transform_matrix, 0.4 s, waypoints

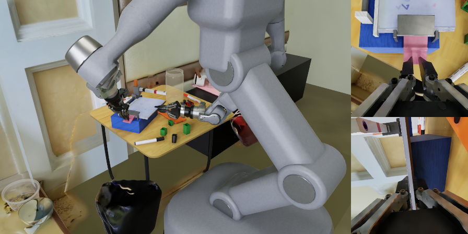R 403 3 72, 84 54 0, 0 0 -100, 11. L 394 187 84, 20 -46 -86, -92 -40 0, 12. Camera -568 827 713, 62 -62 -48, -70 -71 0
right matrix: 0.539 0.003 0.842 0.403 -0.842 -0.001 0.539 0.003 0.003 -1.000 0.002 0.072; gripper: 0.011
left matrix: 0.346 -0.917 0.197 0.394 -0.792 -0.398 -0.463 0.187 0.503 0.004 -0.864 0.084; gripper: 0.012

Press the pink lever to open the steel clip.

right matrix: 0.543 0.002 0.840 0.399 -0.840 -0.001 0.543 0.013 0.002 -1.000 0.001 0.072; gripper: 0.000
left matrix: 0.346 -0.917 0.197 0.394 -0.792 -0.398 -0.463 0.187 0.503 0.005 -0.864 0.085
